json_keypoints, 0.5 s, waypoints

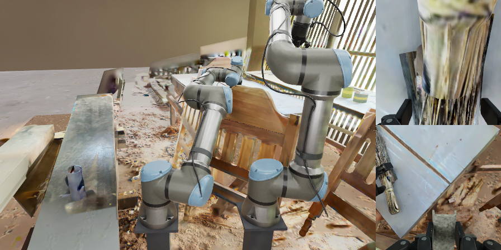R 470 -440 1005, 34 1 -94, -54 -82 -20, 30. L 835 -245 678, 40 -7 -91, 17 98 0, 88. Camera -853 108 1151, 93 -2 -36, -3 -100 0
{"right": {"points": [429.7, -441.2, 1117.9, 483.4, -419.6, 1009.9, 456.6, -460.5, 999.9]}, "left": {"points": [786.8, -236.4, 787.7, 844.0, -191.8, 678.0, 825.1, -297.7, 677.8]}}

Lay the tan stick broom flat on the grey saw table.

{"right": {"points": [429.5, -441.4, 1118.2, 475.3, -432.0, 1007.2, 464.5, -448.4, 1003.2]}, "left": {"points": [697.1, -212.3, 937.5, 754.9, -166.1, 828.8, 737.9, -272.3, 827.8]}}
